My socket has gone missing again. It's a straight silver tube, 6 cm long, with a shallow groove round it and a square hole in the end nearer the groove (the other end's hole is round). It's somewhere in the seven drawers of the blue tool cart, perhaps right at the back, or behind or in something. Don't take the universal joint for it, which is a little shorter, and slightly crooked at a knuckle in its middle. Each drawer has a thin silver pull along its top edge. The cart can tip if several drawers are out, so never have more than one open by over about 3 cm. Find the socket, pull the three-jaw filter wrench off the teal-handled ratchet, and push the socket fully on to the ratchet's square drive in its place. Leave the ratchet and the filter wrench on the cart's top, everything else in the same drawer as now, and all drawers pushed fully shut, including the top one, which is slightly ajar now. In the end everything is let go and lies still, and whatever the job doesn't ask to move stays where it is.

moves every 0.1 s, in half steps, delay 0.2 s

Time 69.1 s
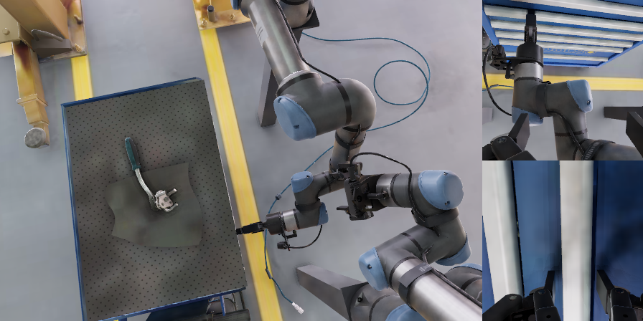C576 R492803255404520479480402496041 L561727282457590512478477595088

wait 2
R500500500498500499487
R500500500496500500487
R499500502486502496487
R499500502476504495500
R501500503474506494500
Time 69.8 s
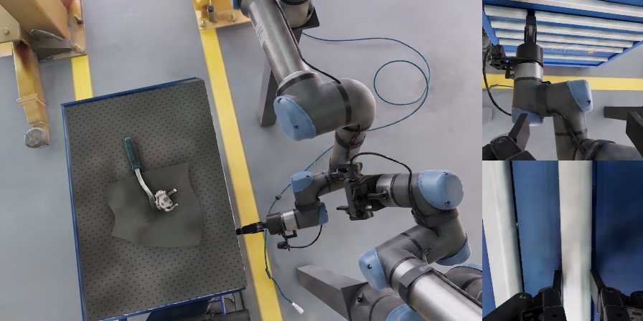C576 R492803255404520479480402499028 L561727282457590512479477595088

R499500502480506496500
R499500502486504496500
R500500500486502496500
R504500502491502496500
R506500502
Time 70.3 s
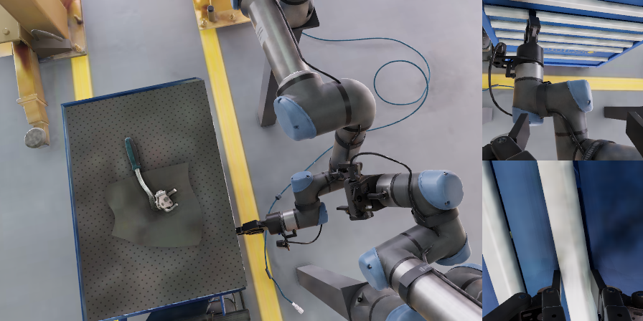C576 R491803255404520479477404515031 L561727282457590512479477595088

R517500505
R527500507
R536500508
R536500508
R534500507
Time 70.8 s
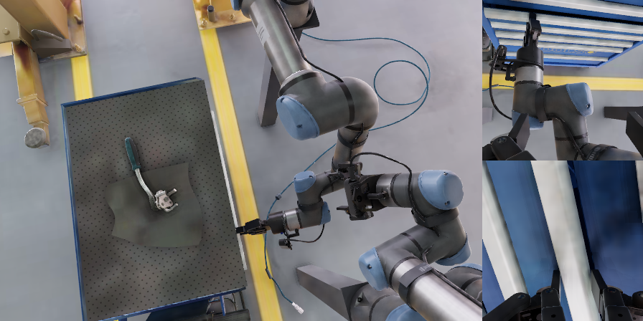C576 R495803256404520479476404517031 L561727282457590512479477595088

R536500508
R536500508
R527502507
R527500507
R529500508
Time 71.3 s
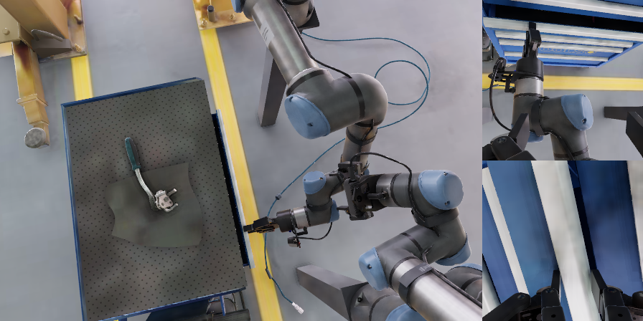C576 R502803258404520479477404517031 L561727282457590512479477595088

R537502509
R534502507
R534502507
R537500509
R537502509
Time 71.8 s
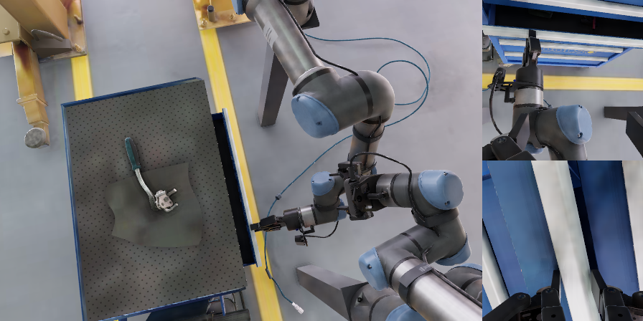C576 R508803259404520479477404517031 L561727282457590512479477595088

R529502508
R526502506
R530502506
R500500500
R500500500
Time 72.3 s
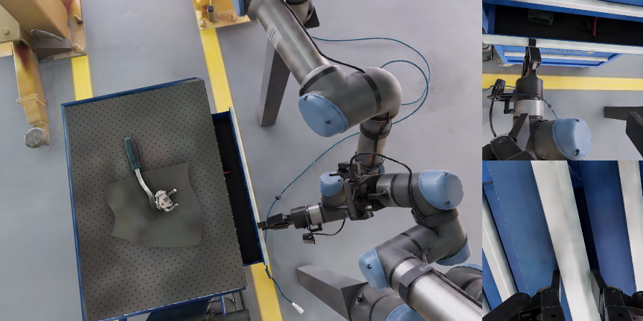C576 R513803260404520479476404516031 L561727282457590512479477595088

R493500497
R494502498
R495500502
R496502498
R498500506
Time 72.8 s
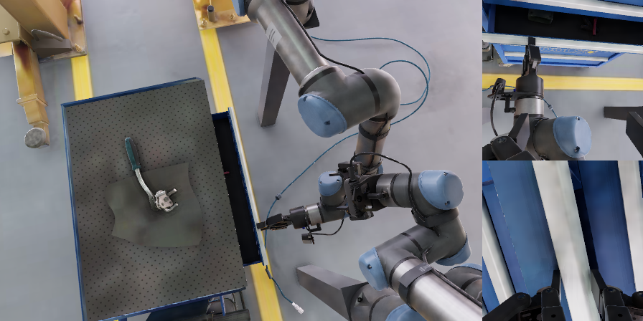C576 R513803259404518478478404516031 L561727282457590512479477595088

R498498506500504496500
R500500506500504496500
R499498513500506494500
R501498507500506494500
R503496519499506493500
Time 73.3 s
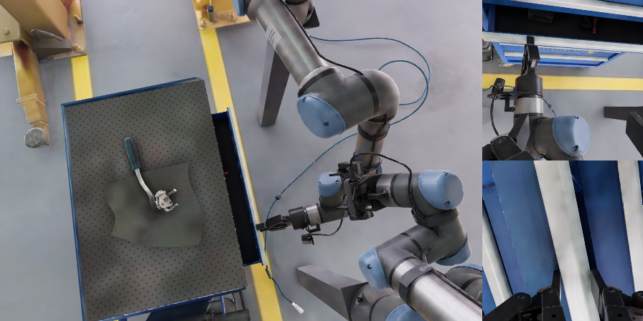C576 R512803258404517476479403516031 L561727282457590512479477595088

R493496517499508491500
R485498520500510489500
R486496522498510488500
R486498522499510487511
R500500500500500500510
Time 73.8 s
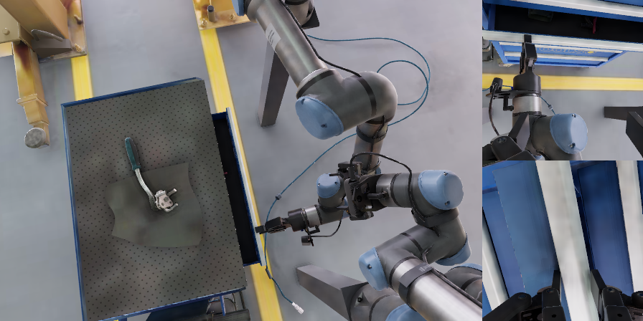C576 R511803256404515475481403515032 L561727282457590512479477595088

R500500500500500500512
hold
R500496500
R500498500
hold
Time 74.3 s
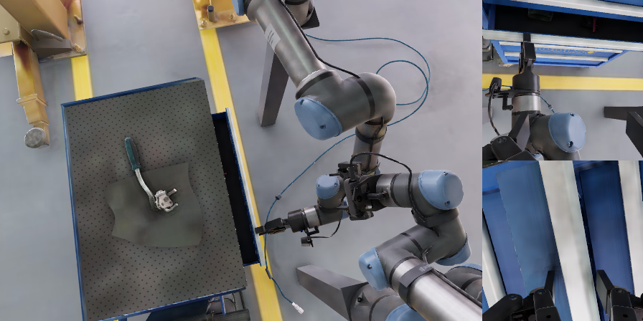C576 R511804256404514474482403514041 L561727282457590512479477595088

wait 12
R495498511509500489513
R491498522521500476513
R487498531528498468513
R489498528528498468500
R488498530526498468500
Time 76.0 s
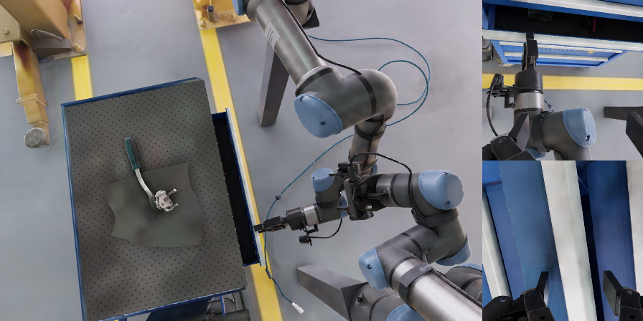C576 R510803259407527476471404505054 L561727282457590512479477595088

R489498528526500468500
R486506529521500465500
R485510526513500464500
R486508518505500472500
R487508516504500474500
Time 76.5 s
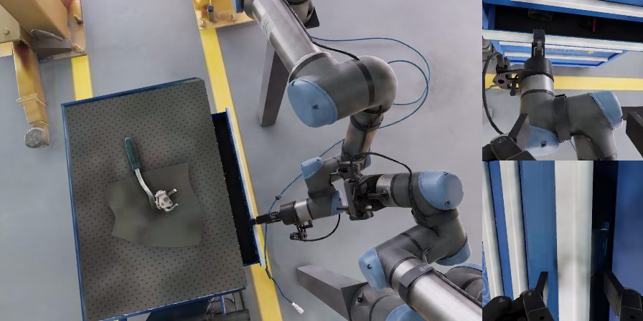C576 R507804265418554482447416488055 L561727282457590512479477595088

R486510518507500473500
R486510518506500474500
R488510519504500474500
R487512521505500472500
R486510518505500472500
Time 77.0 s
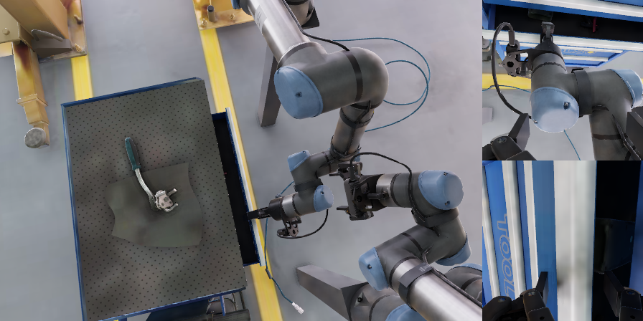C576 R504806270432572485429431484055 L561727282457590512479477595088

R504506510504500486500
R521502507
R527500507
R520500504
R514500502
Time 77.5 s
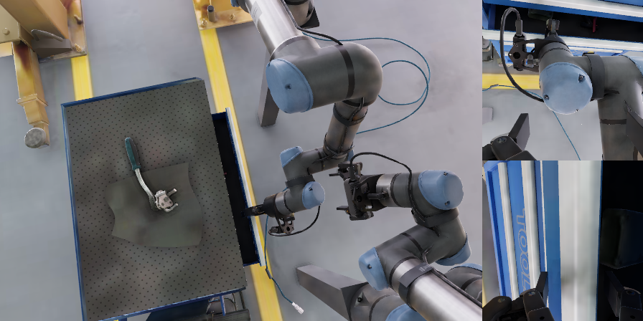C576 R505807273439578487424438483055 L561727282457590512478477595088

R513500501
R513500501
R513500501
R514500502
R524500505
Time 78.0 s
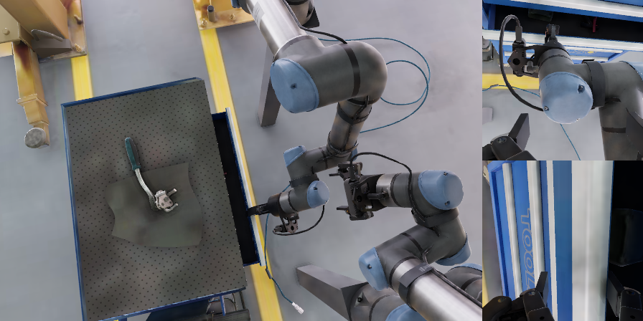C576 R508807273439578487424438483055 L561727282457590512478477595088

R530500506
R536500508
R536500506
R536500506
R536502506
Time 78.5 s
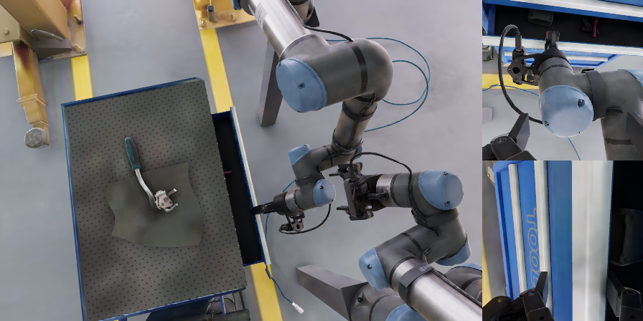C576 R513807274439578487424437483055 L561727282457590512478477595088

R536502506
R528502505
R528500505
R527500507
R536500508
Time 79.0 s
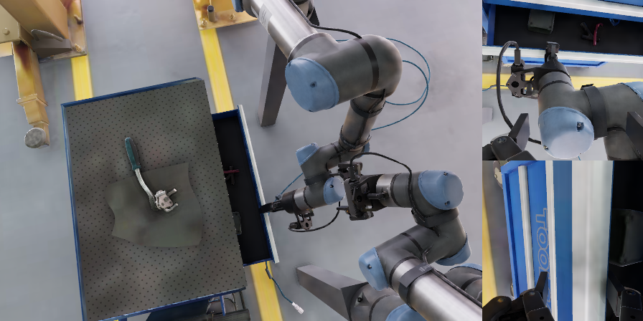C576 R520807275439578487424438483055 L561727282457590512479477595088

R536502508
R536502508
R536502508
R536502508
R528502505
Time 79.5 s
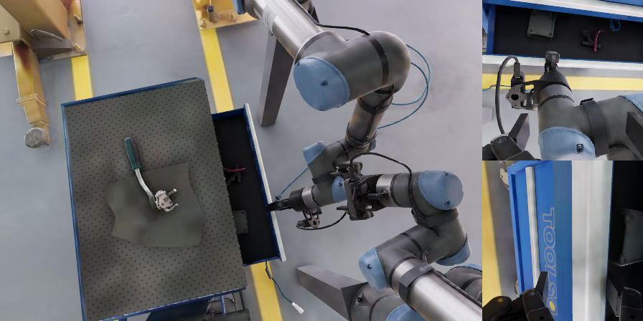C576 R527807277439578487424437483055 L561727282457590512479477595088

R528502505
R530502506
R536500508
R536500506
R536500506
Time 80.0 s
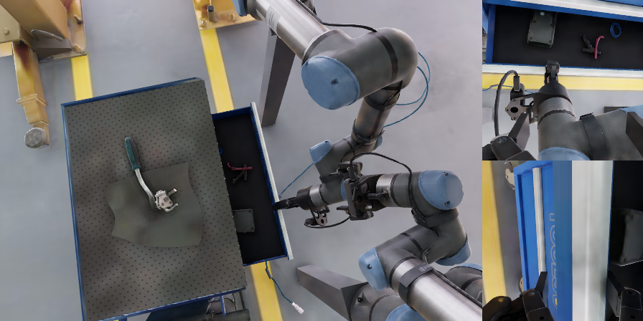C576 R533807279439578487424437483055 L561727282457590512478477595088

R536502506
R536502506
R528502505
R528502505
R530502506
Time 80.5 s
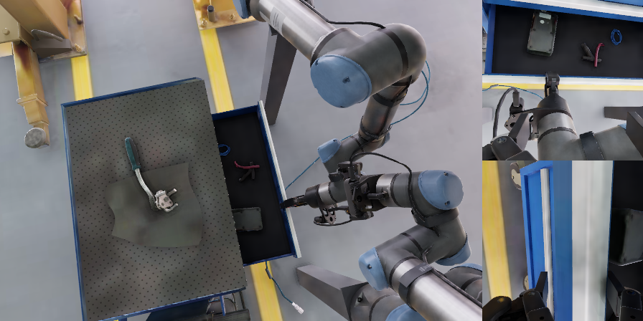C576 R540807280439578487424437483055 L561727282457590512478477595088

R536500506
R538500507
R536500506
R537502505
R537502505
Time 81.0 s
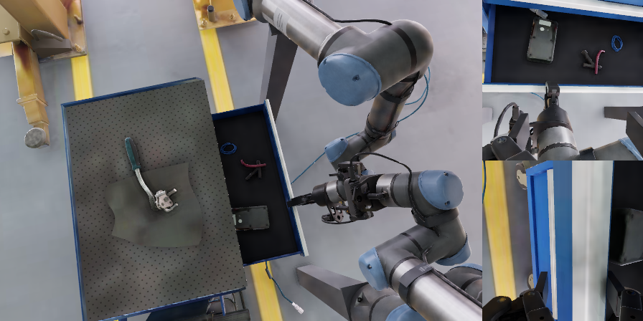C576 R547807282439578487424437483055 L561727282457590512478477595088

R529502503
R528500505
R530500506
R538500507
R539502505
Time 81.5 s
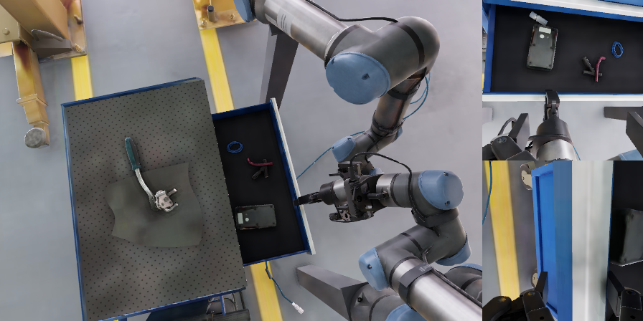C576 R554807283439578487424437483055 L561727282457590512478477595088

R537502505
R537500505
R534500506
R528500505
R526500504
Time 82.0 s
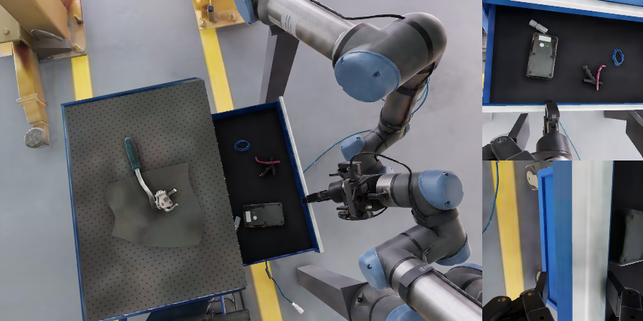C576 R560807285439578487424437483055 L561727282457590512478477595088

R524500504
R526502504
R523502503
R523502503
R521502502
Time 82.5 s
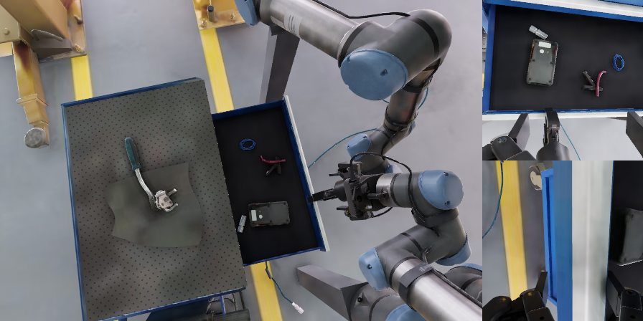C576 R565807286439578487424437483055 L561727282457590512478477595088

R519502501
R516502502
R514502502
R514502504
R512502503
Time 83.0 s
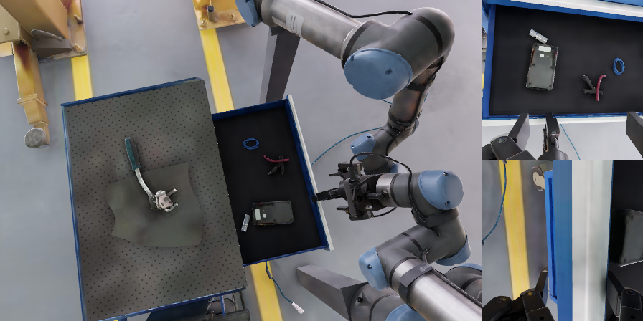C576 R568807286439578487424437483055 L561727282457590512478477595088

R512502503
R510502502
R510502502
R508502501
R510502502
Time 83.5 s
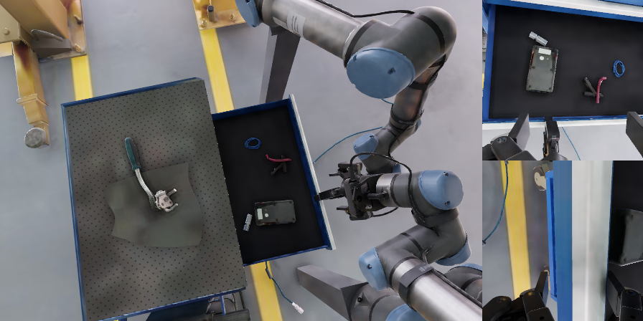C576 R570807287439578487424437483055 L561727282457590512478477595088

R508502501
R511502500
R508502501
R511502500
R508502501
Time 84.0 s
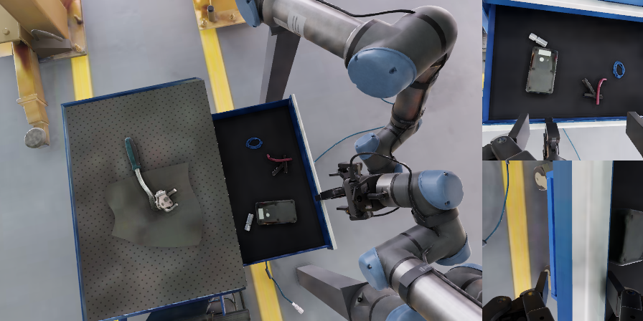C576 R571807287439578487424437483055 L561727282457590512478477595088

R508502501
R508504501
R510504502
R508504501
R504502502
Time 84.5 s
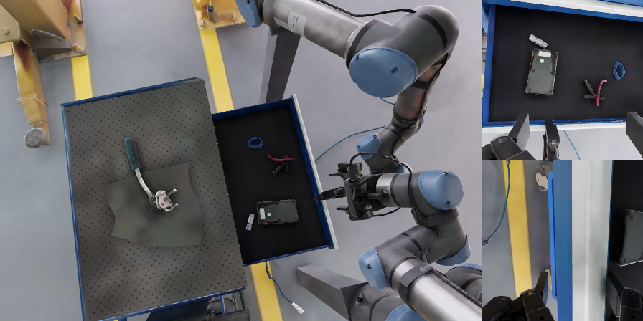C576 R573807287439578487424437483055 L561727282457590512478477595088

R502502501
hold
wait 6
R509494499498500506500 L500500500500500500460
R516484498497500512500 L500500500500500500460
R523476497495500517500 L500500500500500500460
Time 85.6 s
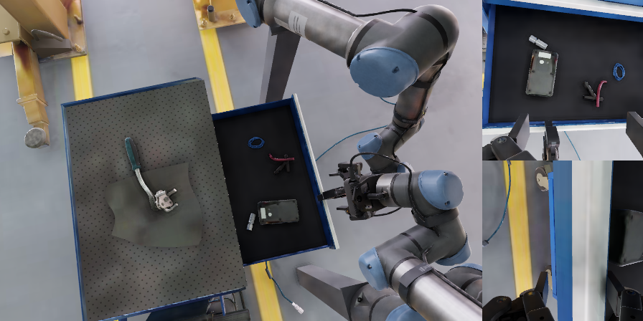C576 R573807287439578487424437483055 L561727282457590512478477595087

R521474496497500518500 L500500500500500500462
R519476497495500517500 L500500500500500500477
R520486493496500526500 L500500500500500500487
R523496492493500534500
R518500492493500527500
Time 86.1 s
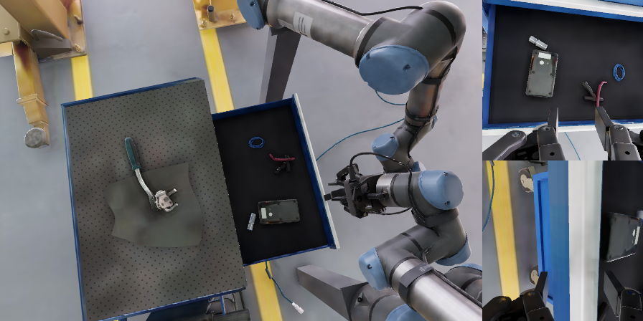C576 R579802286426565484436424486055 L561727282457590512478477595034

R511504494493500527500
R510506491494500530500
R513508490495498528500
R503510493496498520500
R496512494496500516500
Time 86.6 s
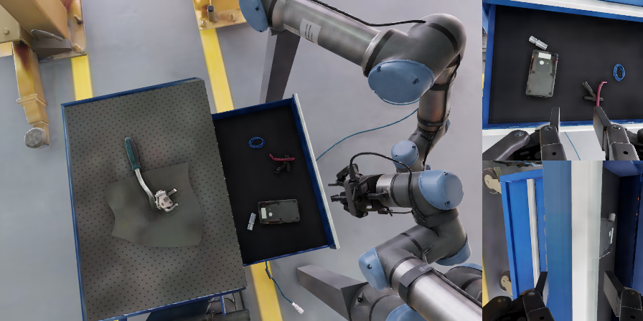C576 R582803285414547481454412490055 L561727282457590512478477595034

R497514492496500516500
R499512493496500516500
R499512493496500514500
R499512493497500512500
R497508497499500508500
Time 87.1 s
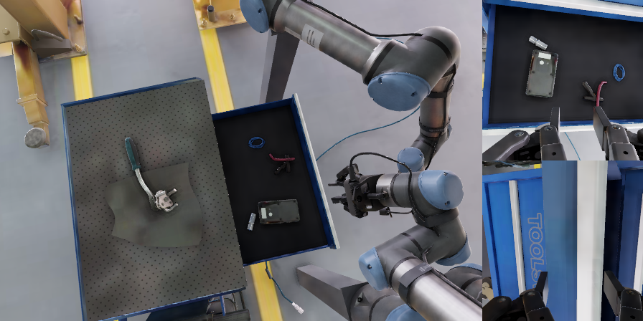C576 R582805283409537480464407492055 L561727282457590512478477595034

R497506497499500508500
R497506497499500508500
R498508495499500508500
R497508497500498506500
R498506495498500506500
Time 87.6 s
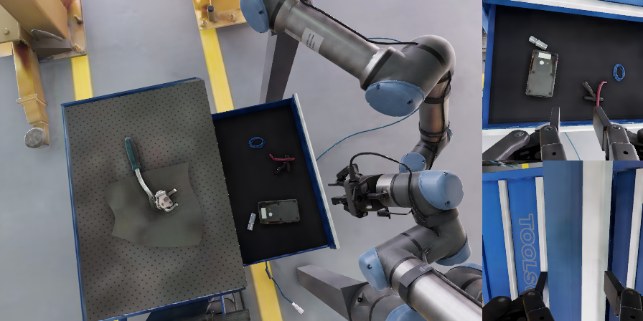C576 R581807283407531480470405493055 L561727282457590512478477595034

R497506497498500506500
R498504495498500506500
R497506497500498506500
R497504497
R497506497500500506500
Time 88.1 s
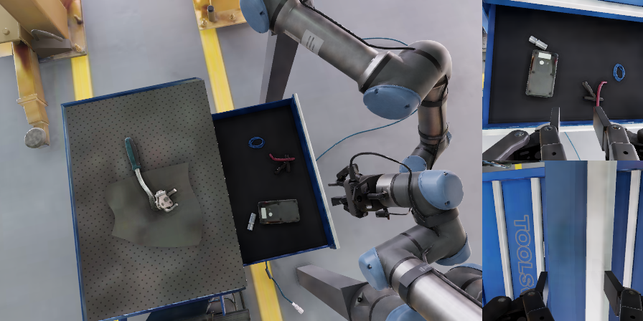C576 R581808282406526479474404494055 L561727282457590512478477595034

R497504497
R497506497498500506500
R496504498498500504500
R497506497500500506500
R497504497
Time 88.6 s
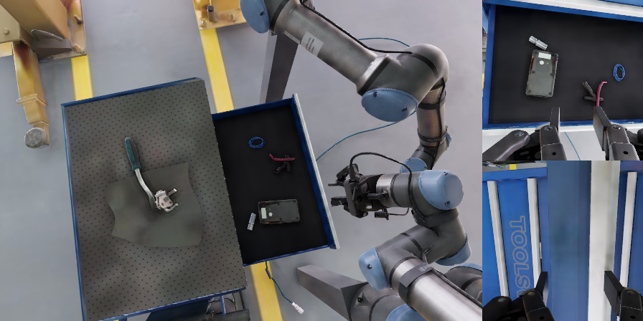C576 R581809282405523479478403495055 L561727282457590512478477595034

R497504497500500506500
R496502498
hold
hold
hold
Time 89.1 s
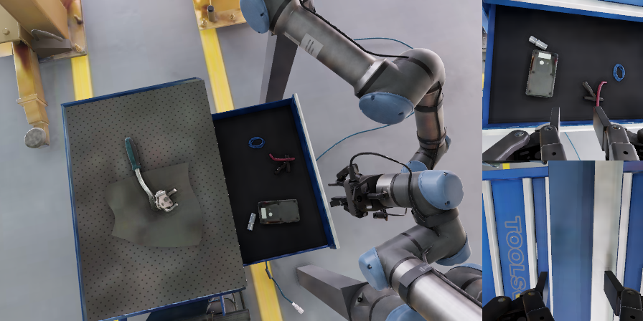C576 R581810281404520479481402496055 L561727282457590512478477595034

L495502502
L482512508501494498500
L462526513499486497500
L440540519500476496500
L423556520500470494500
L406574517501464492500
L396596511501460492500
